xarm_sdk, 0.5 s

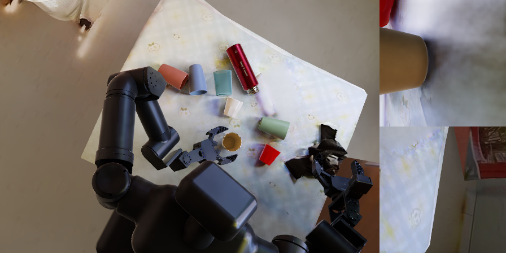R 367 -335 210, 78 22 -59, 25 -97 -3, 82. L 259 -31 55, 61 -58 -54, 69 73 -1, 63. Camera 160 101 1366, 6 3 -100, 45 -89 0
right.set_servo_cartesian([367.1, -334.6, 209.9, -177.6, -53.7, 12.7])
right.set_gripper_position(850)
left.set_servo_cartesian([259.2, -31.4, 54.5, -179.1, 57.1, 137.4])
left.set_gripper_position(650)

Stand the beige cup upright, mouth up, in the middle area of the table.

right.set_gripper_position(843)
left.set_servo_cartesian([258.7, -31.5, 54.5, -179.1, 57.2, 137.3])
left.set_gripper_position(849)
